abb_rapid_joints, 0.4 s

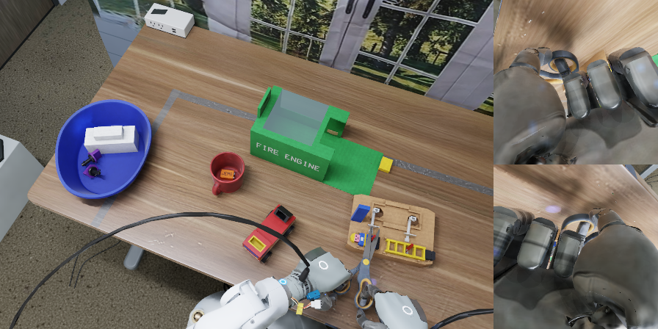R joints -109 -62 8 -140 -27 -17 7, 334 -169 64, 5 29 -96, -100 7 -4, 5, tips -49 -154 229, -49 -167 230, -23 -142 136, -2 -144 133, 17 -151 126. L joints 66 22 45 -129 78 15 -40, 346 -114 63, 0 -20 -98, 99 -15 3, 5, tips -72 156 214, -73 170 216, -45 148 126, -24 150 123, -4 157 116. Camera 111 14 1034, 43 16 -89, 35 -94 0
T_ROB_R: MoveAbsJ [-109.0,-62.3,7.9,-140.2,-27.2,-17.5,6.7], vmax, fine, tool0;
T_ROB_R: g_MoveTo 4.8;
T_ROB_R: Set_thumb [-49.3,-154.5,228.6];
T_ROB_R: Set_index [-48.7,-166.6,229.6];
T_ROB_R: Set_middle [-23.0,-142.2,136.1];
T_ROB_R: Set_ring [-2.2,-144.1,132.9];
T_ROB_R: Set_little [17.2,-150.5,125.6];
T_ROB_L: MoveAbsJ [66.4,21.6,45.0,-128.7,77.6,15.2,-40.3], vmax, fine, tool0;
T_ROB_L: g_MoveTo 4.7;
T_ROB_L: Set_thumb [-71.6,155.8,213.8];
T_ROB_L: Set_index [-73.1,170.3,216.3];
T_ROB_L: Set_middle [-44.9,147.8,125.6];
T_ROB_L: Set_ring [-24.0,150.4,123.2];
T_ROB_L: Set_little [-4.4,157.0,116.0];

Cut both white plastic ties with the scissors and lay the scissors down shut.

T_ROB_R: MoveAbsJ [-109.7,-63.7,11.1,-136.7,-25.2,-11.0,6.8], vmax, fine, tool0;
T_ROB_R: g_MoveTo 0.0;
T_ROB_R: Set_thumb [-49.4,-154.4,228.6];
T_ROB_R: Set_index [-48.6,-166.4,229.5];
T_ROB_L: MoveAbsJ [64.8,23.7,43.3,-128.3,72.9,11.6,-39.8], vmax, fine, tool0;
T_ROB_L: g_MoveTo 0.0;
T_ROB_L: Set_index [-73.0,170.0,216.2];
T_ROB_L: Set_little [-4.5,157.1,115.9];
